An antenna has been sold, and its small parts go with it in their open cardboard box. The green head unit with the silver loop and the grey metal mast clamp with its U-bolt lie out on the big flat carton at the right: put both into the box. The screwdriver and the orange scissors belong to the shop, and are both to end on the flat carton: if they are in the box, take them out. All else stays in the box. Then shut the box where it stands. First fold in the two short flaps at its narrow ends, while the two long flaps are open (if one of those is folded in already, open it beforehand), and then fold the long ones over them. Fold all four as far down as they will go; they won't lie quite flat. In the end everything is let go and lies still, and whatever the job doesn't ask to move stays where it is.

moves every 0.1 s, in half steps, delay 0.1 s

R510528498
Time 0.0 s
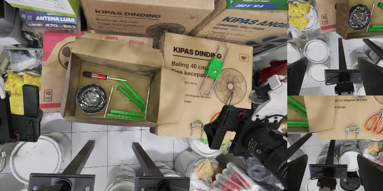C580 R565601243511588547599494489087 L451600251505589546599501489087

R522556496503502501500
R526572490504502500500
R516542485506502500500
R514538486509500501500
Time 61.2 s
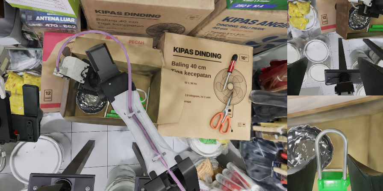C580 R475663276444580524527491596051 L451600251505589546599501489087

R502528489492500497490
R502528489492500497490
R502528489493500498490
R502528489493500498490
R502528489492500497490
R500528489492500497490
R500528489495500498490
R500528489495500498490
R502528489492500497490
R502526489492500497490
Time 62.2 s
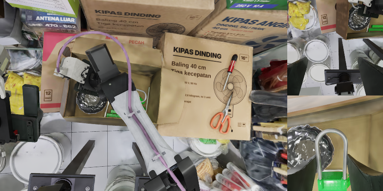C580 R475664276444580523527491596051 L451600251505589546599501489087

R503524490494500496490
R503526490492500497490
R501526491492500497490
R500524489494500496490
R501524491495500498490
R501524491495500498490
R501524491494500496490
R501526491494500496490
R502524493495500498490
R501524491495500498490
R501542487492500495490 L497512499498490488500
R500560483489500493490 L497526499496480478500
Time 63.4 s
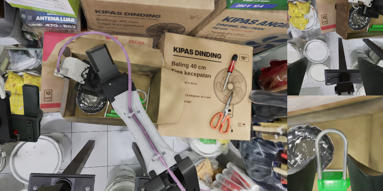C580 R475664276444580523527491596051 L451600251505589546599500489087

R501560485489500493490 L497536497496470467500
R502556482487500494490 L499538492496466461500
R501532487492500497490 L502534489497466458500
R500514494497500499490 L507532489499466458500
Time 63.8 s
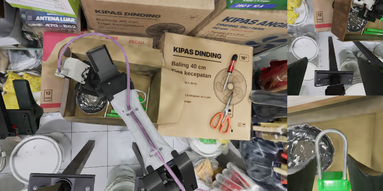C580 R475667276445581522527492596051 L449608251512589544598483508087

R499512492497500499521 L507534491498466456500
R499514492497500499521 L509532490498466456500
R507484489496500500518 L507530491497470458500
R514456486 L510526492498472460500
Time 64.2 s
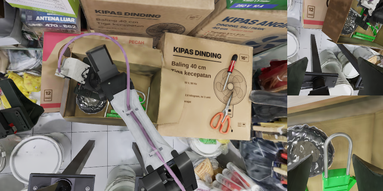C580 R475667275445581521527493596071 L448613250520587545592467523087

R513438489 L509518495500476466500
R522416496502508510500 L509518495501476468500
R539410496502518516500 L507518495501476468500
R552422485496522517500 L506518493501478470500
